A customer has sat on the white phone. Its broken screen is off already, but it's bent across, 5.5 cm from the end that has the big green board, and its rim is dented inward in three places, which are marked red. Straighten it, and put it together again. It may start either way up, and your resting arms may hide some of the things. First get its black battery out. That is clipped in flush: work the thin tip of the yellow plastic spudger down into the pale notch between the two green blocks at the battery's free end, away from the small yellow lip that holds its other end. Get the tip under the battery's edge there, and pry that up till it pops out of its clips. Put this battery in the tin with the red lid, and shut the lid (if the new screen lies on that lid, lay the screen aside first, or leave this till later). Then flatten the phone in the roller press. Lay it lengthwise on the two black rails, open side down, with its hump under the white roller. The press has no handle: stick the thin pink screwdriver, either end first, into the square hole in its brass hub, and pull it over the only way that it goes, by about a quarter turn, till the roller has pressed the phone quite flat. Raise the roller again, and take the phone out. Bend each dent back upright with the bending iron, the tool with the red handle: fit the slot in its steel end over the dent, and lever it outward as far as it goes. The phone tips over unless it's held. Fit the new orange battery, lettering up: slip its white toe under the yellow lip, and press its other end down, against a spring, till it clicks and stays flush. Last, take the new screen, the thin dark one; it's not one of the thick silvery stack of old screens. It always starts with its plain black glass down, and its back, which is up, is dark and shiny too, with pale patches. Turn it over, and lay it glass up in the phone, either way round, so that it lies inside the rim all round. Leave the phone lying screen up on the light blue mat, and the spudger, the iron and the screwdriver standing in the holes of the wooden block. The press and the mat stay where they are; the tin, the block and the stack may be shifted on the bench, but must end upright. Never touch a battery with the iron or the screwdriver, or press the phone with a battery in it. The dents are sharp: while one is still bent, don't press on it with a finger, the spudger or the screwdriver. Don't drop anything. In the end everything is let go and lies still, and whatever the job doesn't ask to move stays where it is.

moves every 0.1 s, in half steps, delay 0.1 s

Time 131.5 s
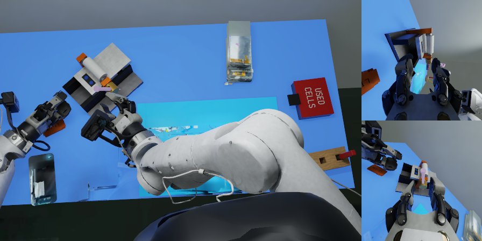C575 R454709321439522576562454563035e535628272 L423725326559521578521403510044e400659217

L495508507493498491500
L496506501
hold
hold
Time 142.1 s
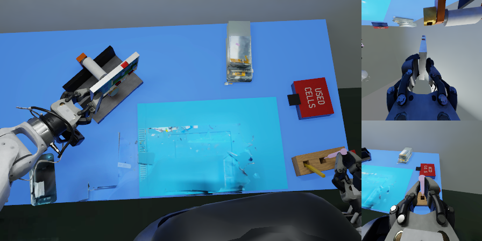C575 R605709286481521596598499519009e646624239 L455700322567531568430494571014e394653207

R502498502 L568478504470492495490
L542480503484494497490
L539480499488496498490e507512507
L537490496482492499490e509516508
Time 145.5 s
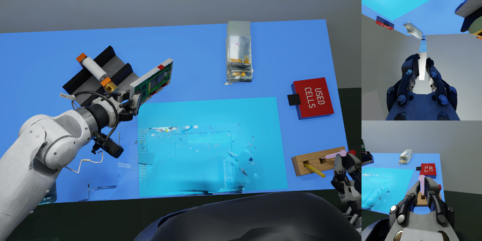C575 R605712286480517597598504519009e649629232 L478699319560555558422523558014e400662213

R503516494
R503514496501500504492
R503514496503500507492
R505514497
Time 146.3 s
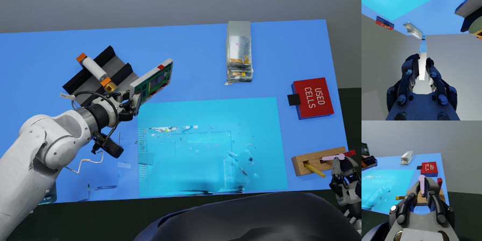C575 R606717284479511597597511520009e649637230 L478699319560555558422523558014e400662213

R502516498
R500514498
R502512498
R505512497
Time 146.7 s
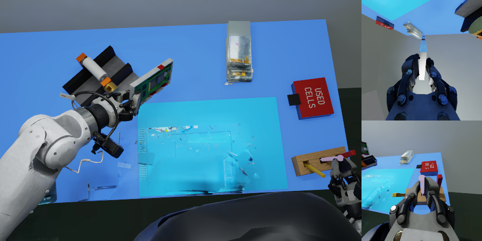C575 R607720284479511597597511520009e649640229 L478699319560555558422523558014e400662213

R507512495
R507510493
R502510498496500497492
R496512501493500493492
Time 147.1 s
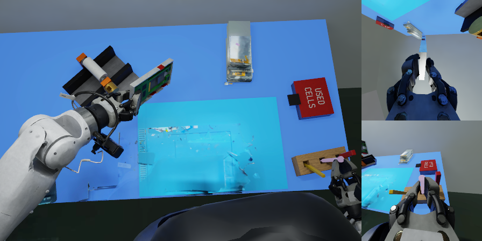C575 R608722283479511597597511520009e649641228 L478699319560555558422523558014e400662213

R495508503495500493492
R495508505495500493492
R493510507493500491492
R493508507495502493492
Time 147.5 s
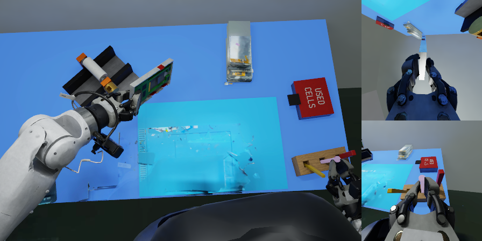C575 R606724284479517596598507520009e649640229 L478699319560555558422523558014e400662213

R495508505497502495492
R497512506499500496492
R497512504499500496492
R497512504
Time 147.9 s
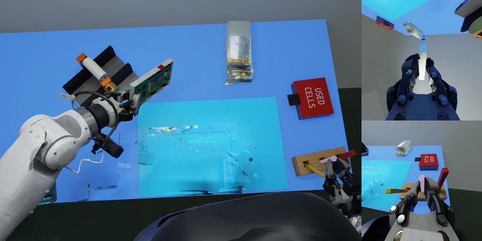C575 R605726284480520596598503520009e649641229 L478699319560555558422523558014e400662213

R497512504499500496492
R497512506
R499504504
hold
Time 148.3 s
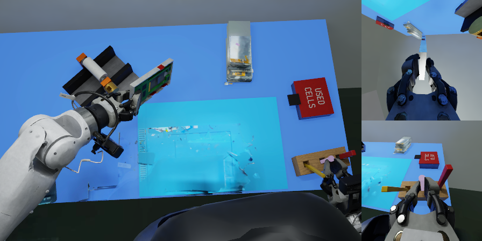C575 R605729284480522596598501520009e649642228 L478699319560555558422523558014e400662213

hold
hold
R500500502500500500518
R500500502500500498518
R500500502500500498514
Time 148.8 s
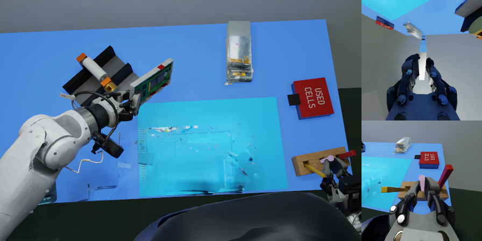C575 R605729285480522596598501520017e649642228 L478699319560555558422523558014e400662213

hold
hold
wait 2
R503494482
R508488465
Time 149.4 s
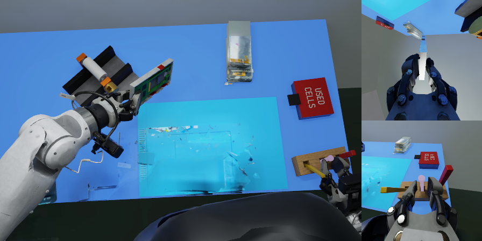C575 R605728285481521596598500520026e649641229 L478699319560555558422523558014e400662213

R509460461
R505428470
R472428495503494494540
R443446511508486487540
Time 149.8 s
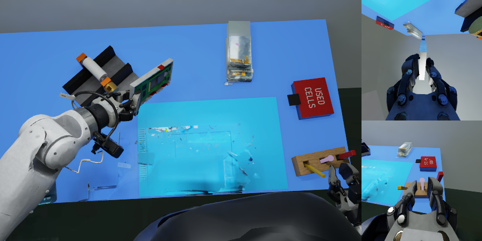C575 R605718280480520596598499521032e649634230 L478699319560555558422523558014e400662213

R430464520511484486540
R433476525511484486540
R431482525512484488535
R458488517507492493520
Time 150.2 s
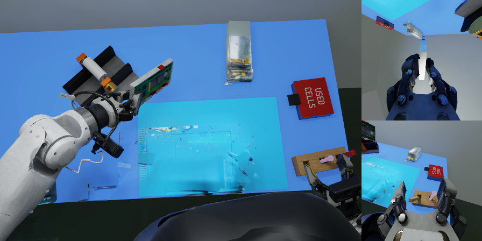C575 R591712283471517594594486532090e649632231 L478699319560555558422523558014e400662213

R458490517507492493506
R444488521510486488500
R433482525512486488500
R461488516507492495500
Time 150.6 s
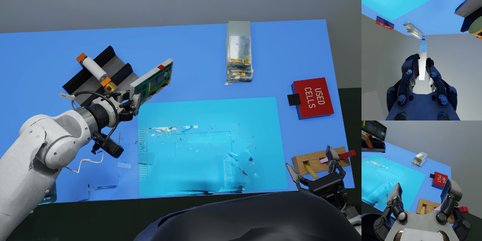C575 R581710287464513592589476539103e649636230 L478699319560555558422523558014e400662213

R459488515507492495500
R442490520508488487500
R431484527513486486500
R460488518509492493500
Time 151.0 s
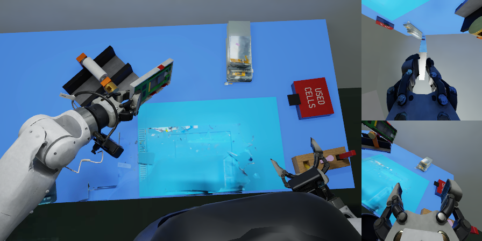C575 R570708290457511590583467544103e649640230 L478699319560555558422523558014e400662213

R460490518507492493500
R444492521508486487500
R432486527513484486500
R458490517507492493500
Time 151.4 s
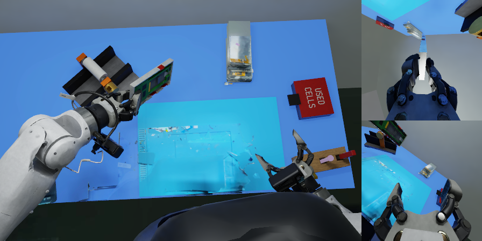C575 R559706294450510586576457549103e648646229 L478699319560555558422523558014e400662213

R458492517507492493500
R442492520508488487500
R432488527511486486500
R458488519507492493500
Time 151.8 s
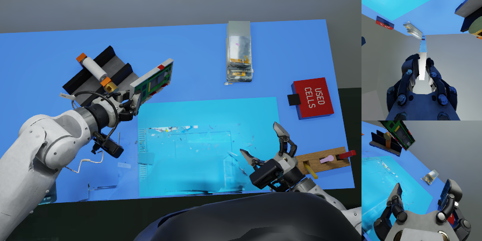C575 R548705298444510582568448553103e647652230 L478699319560555558422523558014e400662213

R460490520507492493500
R444494521510486488500
R432486527513484486500
R460490518508492491500e486532498
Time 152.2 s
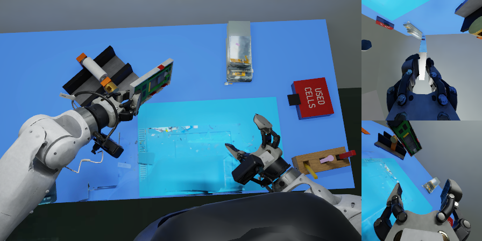C575 R537704301437510577558440555103e644659232 L478699319560555558422523558014e400662213

R460488520507492493500e484534499
R446498521508488487500
R437490526511486486500
R434488527511484486500
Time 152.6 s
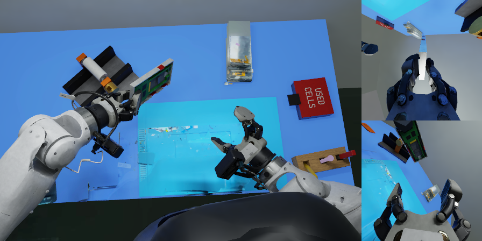C575 R527702305432511572548432555103e640666234 L478699319560555558422523558014e400662213

R432488527511484484500
R439490526511486486500
R439488526511484486500
R439492526511484484500
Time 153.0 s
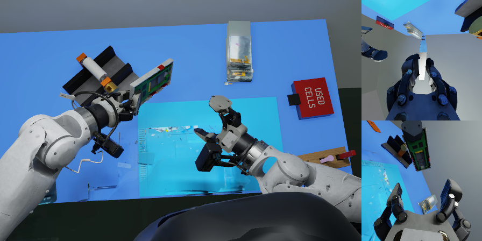C575 R514701310425514565533423555103e633673240 L478699319560555558422523558014e400662213

R443490525511486486500
R465494514505492493500
R472496511505494495500
R472502509504492490500
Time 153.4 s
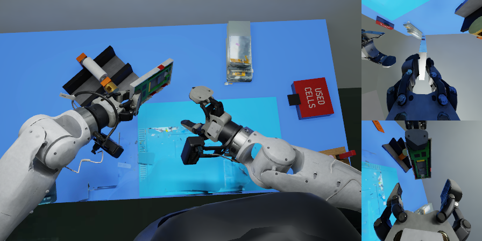C575 R505699314422517560522417552103e627677246 L478699319560555558422523558014e400662213

R470498509503492492500
R476496508503494494500
R481500505503496494500
R485502506503496496500
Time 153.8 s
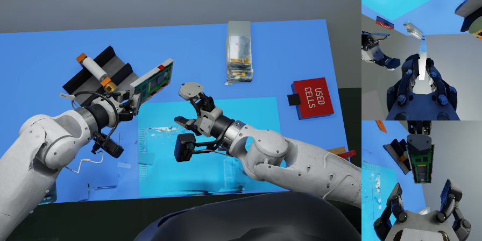C575 R500698316420520556515415551103e623678249 L478699319560555558422523558014e400662213

R485502504503496496500
R485502504503496496500
R483500503501496496500
R487502502
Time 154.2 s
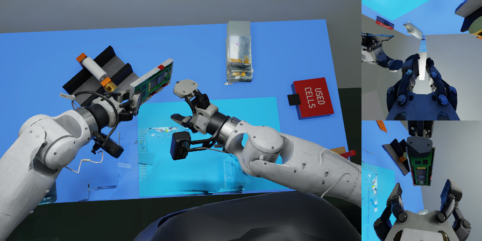C575 R497698317419520555511414549103e621678251 L478699319560555558422523558014e400662213

R494502499
R498506498
R498504498
R498504498
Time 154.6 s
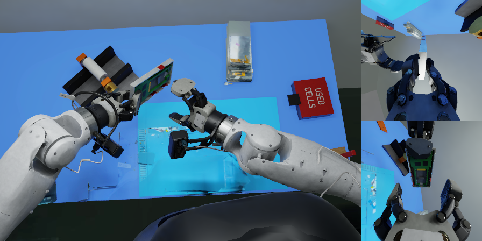C575 R496698318419521554511414549103e620679252 L478699319560555558422523558014e400662213

hold
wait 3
R479508515502498502500
R463516528503498505500
R472512524
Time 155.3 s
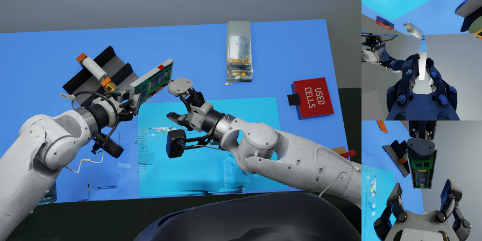C575 R493699319418520554511414549103e618680253 L478699319560555558422523558014e400662213

R477508518
R472506520502500502500
R473506518
R484504511
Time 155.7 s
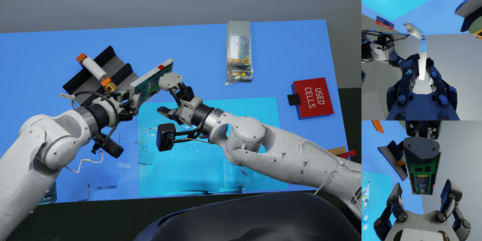C575 R487702323418519554512413548103e612682256 L478699319560555558422523558014e400662213

R488500510
R486502510
R486502510
R486502508
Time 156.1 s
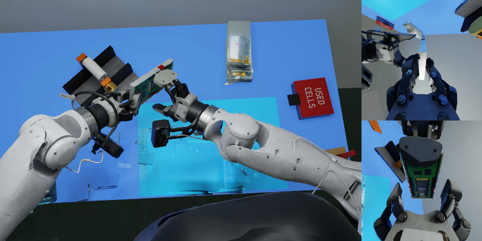C575 R485702325418518554513413548103e608683257 L478699319560555558422523558014e400662213

R488502508
R488502508
R491502505
R496500501500500500460
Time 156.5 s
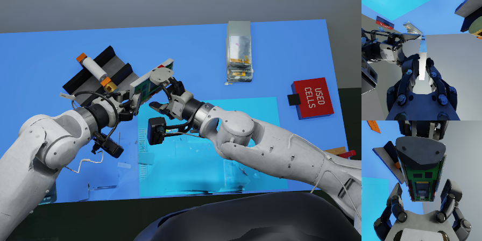C575 R482703327418518554513413548103e606684258 L478699319560555558422523558014e400662213

R500500500500500500460
R500500500500500500460
R500500500500500500460
R500500500500500500460
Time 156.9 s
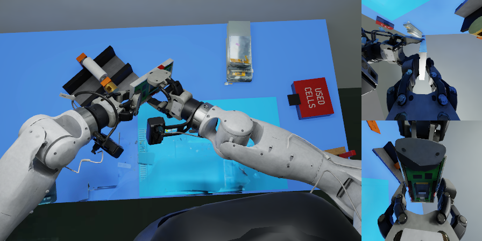C575 R482703327418518554513413548082e606684258 L478699319559555558422523558014e400662213

R500500500500500500460
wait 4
L500500500498500500529
L500500500498500500529
L500500500500500500523
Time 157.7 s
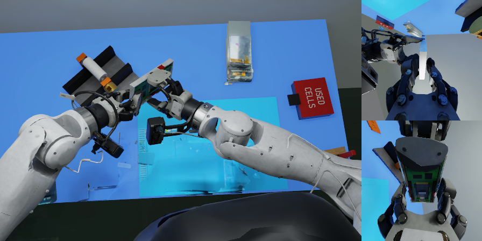C575 R482703327418518554512413548082e606684258 L478699319560555558422523558027e400662214

L500504498498500502507
L500504498
hold
hold
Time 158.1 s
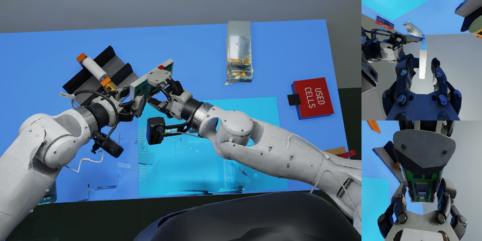C575 R482703327418519554512413548082e606684258 L478699319559556558422523558042e400662213

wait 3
L481484482
L463468465
L470476477
R514514490494496487490 L472476475e490498464
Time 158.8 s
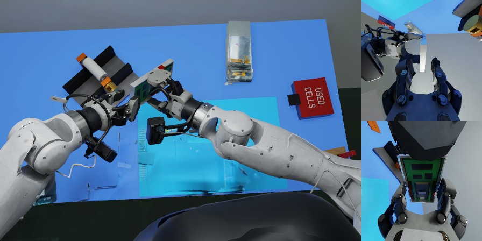C575 R482703327418518554512413548082e606684259 L474695315559556558422523558042e397659210

R526530480486494473490 L464466463e486492453
R520518489491496480490 L470474477
R518514487491496480490 L490498488513510508460
R526528478487494471490 L504512489521520518460
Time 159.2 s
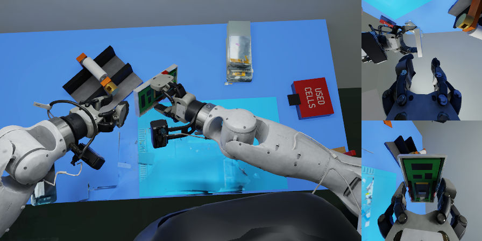C575 R485708324420534549499417555082e609681260 L469690311559556558422521559036e395657203

R532530477485492467490 L504516487523520522472e502508488
R532530479485492467490 L506514487523520520491e502510488
R532530479485492467490 L506512489523522518500
R532530479485492467490 L504512489523522520500
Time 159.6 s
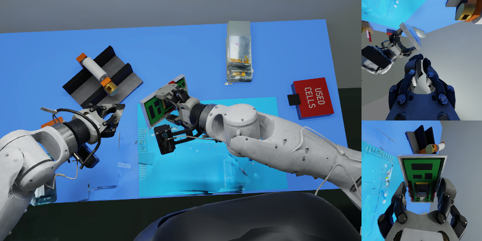C575 R492715318428557539477427564082e610678262 L470693308560554559431498572000e395658201

R532530479485492467490 L502514486523522522500
R530530479485492467490 L505516485523522522500
R528530478483492467490 L504516487523520520500
R530530479483492467490 L506516487521520520500
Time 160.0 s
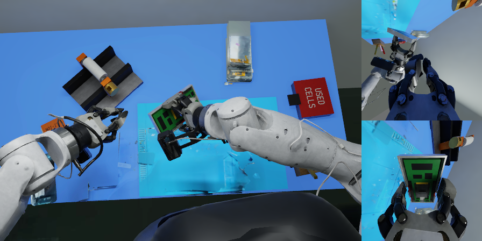C575 R499723312443577527456443570082e608675266 L470695307560553559445474579000e394657200

R530530479485492467490 L507516485521522522500
R530532479485492467490e479458541 L506514487523522522500
R530534479483492467490e476448547 L506514489523520520500
R537532486486492465490 L506514487523520520500
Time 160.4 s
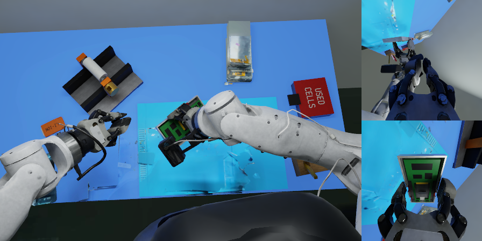C575 R505730306462591513441465573082e603671271 L471698305561553559463453580000e394656199

R535532484486492465490 L508516487523522522500
R532532481486492465490 L508516487523522522500
R527532484487492469490e460456534 L508514489523520520500
R522532488490494476490e464452532 L508510491523520520500
